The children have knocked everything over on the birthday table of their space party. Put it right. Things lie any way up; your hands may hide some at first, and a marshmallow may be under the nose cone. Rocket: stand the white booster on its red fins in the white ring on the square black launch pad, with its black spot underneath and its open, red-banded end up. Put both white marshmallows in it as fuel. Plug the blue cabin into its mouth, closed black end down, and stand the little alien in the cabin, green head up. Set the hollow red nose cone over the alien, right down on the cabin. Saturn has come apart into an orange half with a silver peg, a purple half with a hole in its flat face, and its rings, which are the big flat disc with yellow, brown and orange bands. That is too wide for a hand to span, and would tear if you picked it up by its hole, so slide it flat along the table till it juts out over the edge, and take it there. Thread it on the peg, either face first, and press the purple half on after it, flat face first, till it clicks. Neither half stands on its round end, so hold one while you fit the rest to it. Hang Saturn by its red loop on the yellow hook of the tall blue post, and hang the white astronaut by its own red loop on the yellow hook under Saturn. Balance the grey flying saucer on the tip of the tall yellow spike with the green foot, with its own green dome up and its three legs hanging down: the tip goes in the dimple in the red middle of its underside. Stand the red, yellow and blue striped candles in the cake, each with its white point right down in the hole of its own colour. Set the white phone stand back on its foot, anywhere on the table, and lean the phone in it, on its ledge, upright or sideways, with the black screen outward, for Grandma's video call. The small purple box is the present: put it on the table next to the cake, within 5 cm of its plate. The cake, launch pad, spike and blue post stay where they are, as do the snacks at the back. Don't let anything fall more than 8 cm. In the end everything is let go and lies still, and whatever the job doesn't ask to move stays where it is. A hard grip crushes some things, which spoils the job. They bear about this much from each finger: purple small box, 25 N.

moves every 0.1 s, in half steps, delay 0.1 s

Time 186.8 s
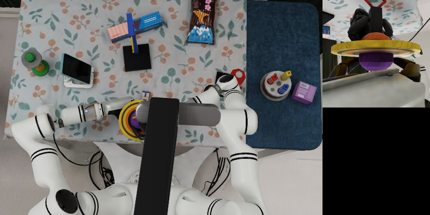C579 R481816299423545545447494415056e553763289 L482834299568500426574500568019e413774286

R502516500 L500504500
R502516498 L500504500
R504512498 L500504500
R504506498
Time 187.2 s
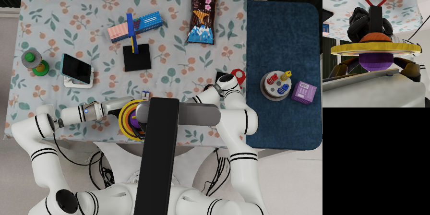C579 R481816299423545545447494415056e553762289 L482834298568500426574500568019e413774286

R504504500 L500504502
R502500498 L500504502
R502502498 L498506500
R502504498 L498506500
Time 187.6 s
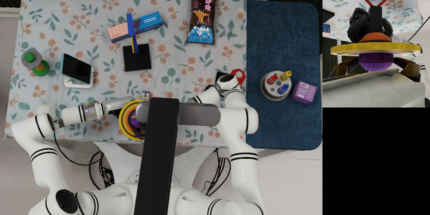C579 R482816299424546546446495416056e553760289 L482834299567500426574500567019e413774287

R502504498 L498506500
R502504498 L498506500
R502504498 L498506500
L498504500
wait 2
R500498500
R500496502
hold
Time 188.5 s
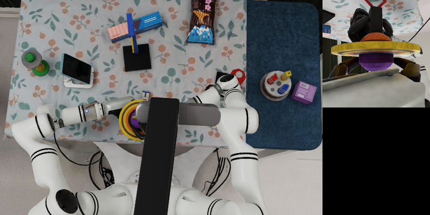C579 R482816299424547545446495416056e553760289 L482834299568500426574500568019e413774286

hold
hold
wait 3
R498498500500500500521
R498498500500500500521
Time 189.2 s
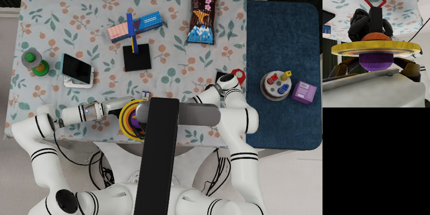C579 R482816299424547545447495416056e553760290 L482834299568500426574500568019e413774286

R508492494500500500518
R520490491500502500506
R535484488498504500500
R548480490494506500500
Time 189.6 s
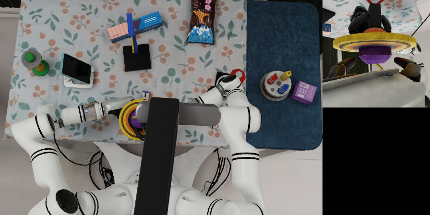C579 R484813298424546545446494416065e555757290 L482835299568500427573501568019e413774286

R566480505486516503500
R581480518480524507500
R594486534472534509500 L500486506488496495490
R598488543467542512500 L501476512473492489490
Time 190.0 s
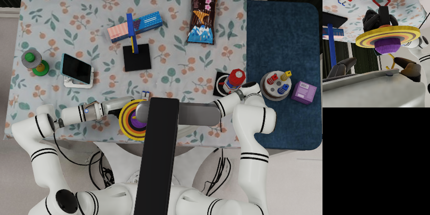C579 R498809299428548549437483424065e565754289 L482834299568498427573501568019e413774286

R602492545467546514500e600522463 L499466520463488486490
R602494541465546516500e600520455 L501462522455488484490
R602498537465546514500 L501458526451486480490
R600498533465546514500 L499458526451486478490
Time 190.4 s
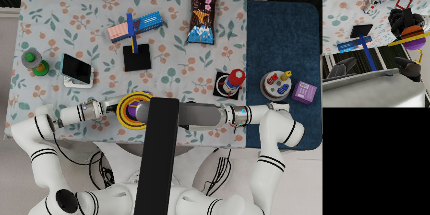C579 R518807307439555556421460454066e583758282 L481827302572471437569515571019e412775286

R601500529465546514500 L499460526449486476490
R601502525465546514500 L501460524449488476490
R601504521465546514500e567490439 L501462524449488476490
R601506517465546514500e565484435 L499462526451488476490
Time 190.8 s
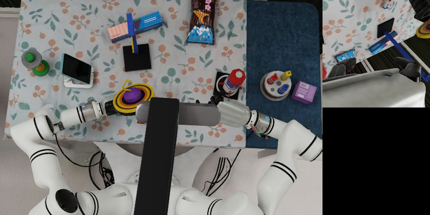C579 R538806313450564558418444492066e595759273 L481819308569439461566532568019e412776285

R603508513465548514500 L499462528451488476490
R603508509463548514500 L499462526451488474490
R602512505463546514500 L499464526451490474490
R602514501463546512500 L499464526451490472490
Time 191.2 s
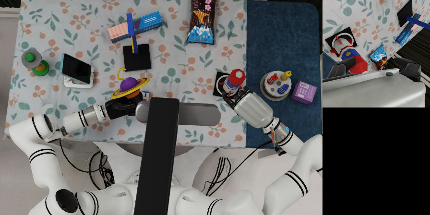C579 R561807315462575554431438537066e606753261 L481811313556417498568545557019e411774286

R602518495463546512500 L499464528451490472490
R602518491463546514500e524456455 L501466526451492472490
R602520487463546514500e518452457 L501466526451492472490
R601518483463546514500 L501468526451492470490
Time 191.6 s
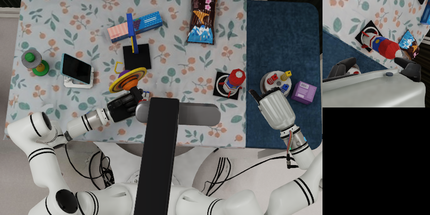C579 R578809314468584545451445568066e610746254 L480805318540413529574550546019e411771287

R601522477463546512500 L499470526453492470490
R601526471461546512500 L499470526453494470490
R589526470465540512500 L501470526452494468490
R577522470470534509500 L501470526454494468490
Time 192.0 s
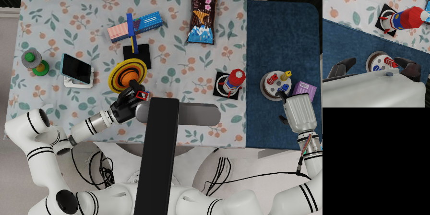C579 R597813310471590532481462590066e611736249 L480800323520424561583547532019e410767288

R553518477478524507500 L501472526454496468490e488476501
R537514482486516503500 L501474526454496466490e488474501
R516510489492506500500 L499474524454496466490
R506506494 L501476524454498466490
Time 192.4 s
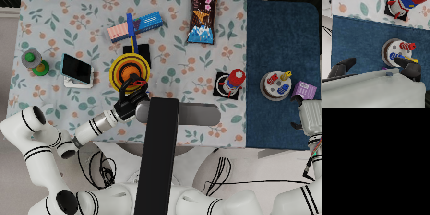C579 R607815306472593525497473596066e610731247 L479795329499451587593532519019e409762289

R500504496 L501474526456498466490
R500504496 L501476526456498464490
R500506498 L501482526460500466490
R500506498 L501488528465500470490
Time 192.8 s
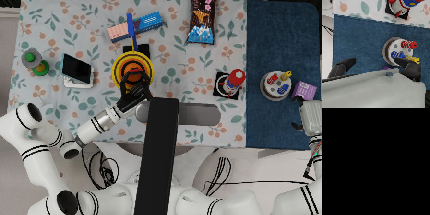C579 R608815306472593524497474596066e610730247 L479791334490480597598515513019e408756289

R500504498 L499496530473500479490
L499502528481500485490
L501506522492500492490
L501506518
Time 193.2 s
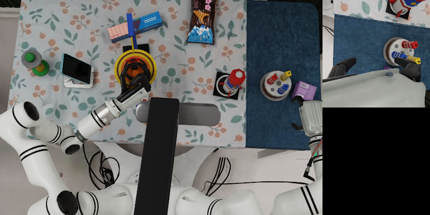C579 R608816306472593524497474597066e610730247 L478792339488500599599502512019e408753290

L504504508
L504500502
L504498500
L504498500
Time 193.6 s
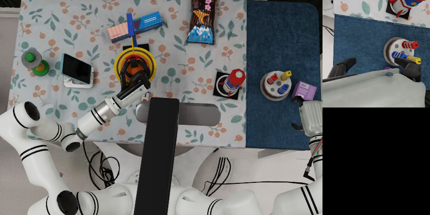C579 R608816306472593524497474597066e610730247 L478793341488500599599502512019e408754290

L504498500
L504498500
L504498500
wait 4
L500502504502504502490
L500504508504510504490
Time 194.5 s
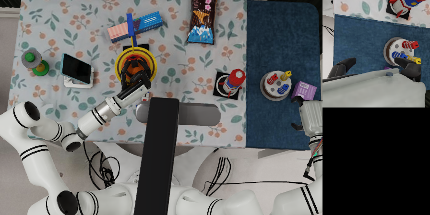C579 R608816306472593524497474597066e610730247 L479792341489500599599502511019e408753290

L496506510504508504490
L495506512504504504490
L496504510
L498506510
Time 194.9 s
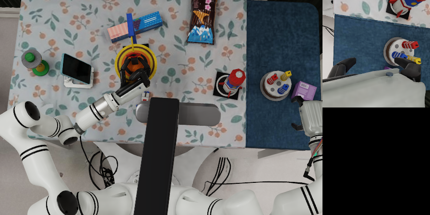C579 R608816306472593524497474597066e610730247 L479793344493497600600502507019e408753290

L499506512
L497506512
L496508510
L496510510
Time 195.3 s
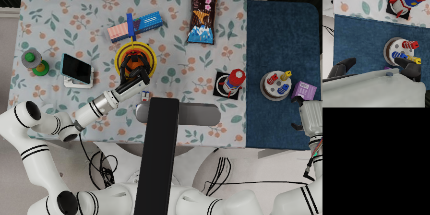C579 R608816306472593524497474597066e610730247 L478793346494497600600503506019e409753290

L496510508
L496512508
L498514508
L496512508
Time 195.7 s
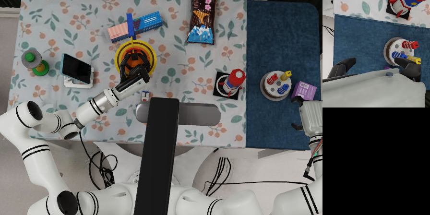C579 R608816306472593524497474597066e610730247 L478795348494497600600503506019e409755290

L496514504
L496516504
L498516502
L496512500
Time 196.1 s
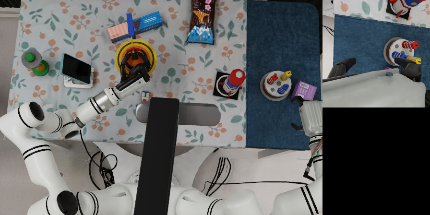C579 R608816306472593524497474597066e610730247 L478797349494497600600503506019e410756290

L496510500
L496508500
L496506500
L496504500
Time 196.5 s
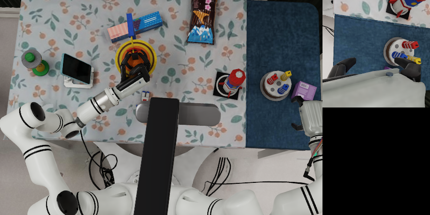C579 R608816306472593524497474597066e610730247 L478798349494497600600503506019e410758290

L496504500
L496504498
L496504498
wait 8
R470508501504492494500 L500500500500500500527
R440514503507486488500 L500500500500500500527
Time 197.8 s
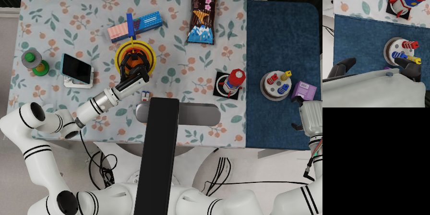C579 R607816306473593524495474596066e610731247 L478799349494497600600503506019e410758290

R402522507511478485500 L501494488500500500520
R388524509515474481500 L503490476500500500506
R372526508515470479500 L494484462502500504500
R368526508517468479500 L486482453502498508500
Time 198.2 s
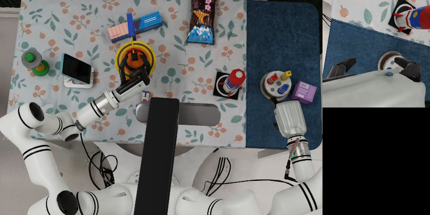C579 R589821307484595528475469592066e611740251 L478797345494496600600503506036e409757290

R364528508517468479500 L465484446509494520500
R366528508515468477500 L449488444513490527500
R364528508515468479473 L430496449518488539500
R364528508515468477473 L420500452522488547500
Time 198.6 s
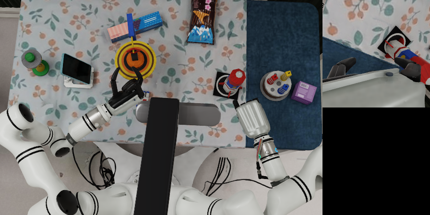C579 R564827308496593537449467579063e608754258 L471793334490485598597519512036e403751287

R364530506515466477487 L416504458524490551500
R366530506515466477500e454558540 L420506462524492551500
R368532506515468475500e448554538 L424506466525496553500
R368530506515468475500 L428506465525498553500
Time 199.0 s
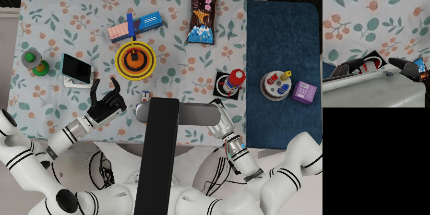C579 R538834310504588547426471560042e599766267 L455793325494463593584549525036e395744281

R368530506515468475500 L430508467525500553500e466462462
R370532506515468473500 L430510469523502553500e470462461
R368532506513468473500 L433510471523506555500
R368530506513468473500 L435510473525508555500
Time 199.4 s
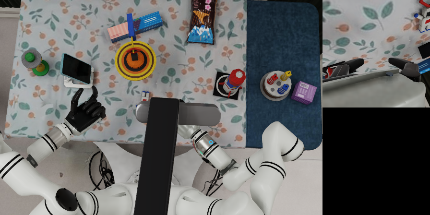C579 R512840311509581558410482539042e584774276 L442794319512447584561571536036e390737275

R378532510513470475500 L437510475525510555500
R388536513513472477500 L439510477523510553500
R417534518511480481500 L441510479523512553500
R439532519507484488500 L441510481525514553500
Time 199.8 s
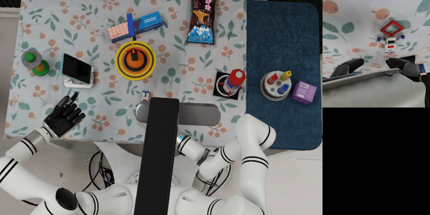C579 R489847314509573568402495518042e567776283 L430795314540443571534582547036e387730270

R469526519504492494500 L443512483525516553500
R487518519 L445512483523518553500
R494506510 L447512484522518551500
R496500504 L447512486524518551500
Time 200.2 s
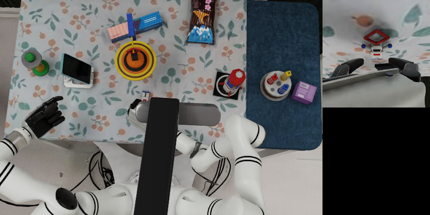C579 R483852317509571570401499513042e561777284 L420797310569452554510580559036e386726266

L449512488524520551500
L451512490522520551500
L454512492524520549500
L456514492524520549500
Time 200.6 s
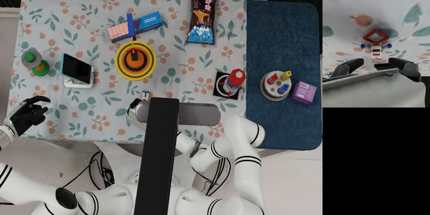C579 R483852317509571570401499513042e561777284 L410800307590473535492568573036e386723263

L458512496524520549500
L460510500526520549500
L462512502526520549500
L464512504526520547500
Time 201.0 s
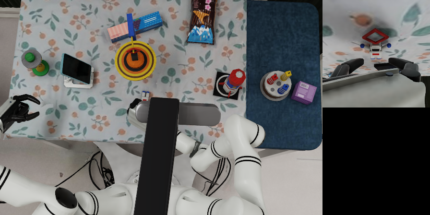C579 R483852317509571570401499513042e561777284 L403803306599503517484548586036e385721260

L466512508526520547500
L466512508526520547500
L470512509526518549500
L472514511528516549500
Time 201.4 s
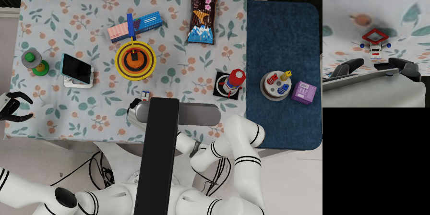C579 R483852317509571570401499513042e561777284 L396806306593536505486525596036e385720258

L477514513528514547500
L477514513526514547500
Re510504498 L481514515526512547500
Re510504498 L483514519526512547500
